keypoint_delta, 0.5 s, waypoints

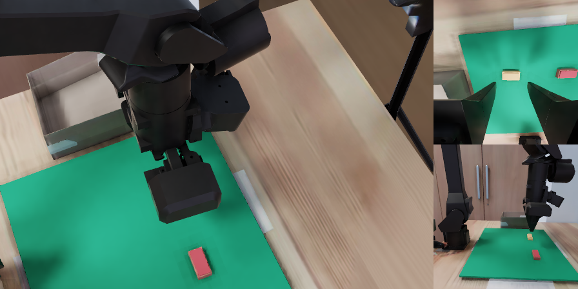R -57 634 349, -3 100 -1, 34 0 -94, 46. Camera 692, 0 86 51, 100 0 0

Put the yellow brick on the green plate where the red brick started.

R500491500499499505502500496
